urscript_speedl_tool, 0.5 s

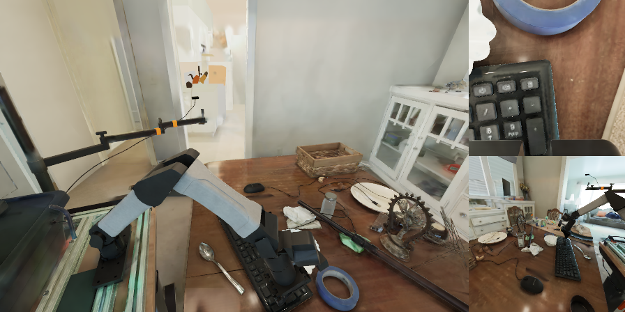R 112 578 272, 36 93 -3, 29 -14 -95, 0. Camera 609, -1 45 89, 100 1 0

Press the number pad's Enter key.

speedl(in_tool([-0.003, 0.036, -0.164, -0.06, 0.09, -0.01]), a=5)
rq_move(14)
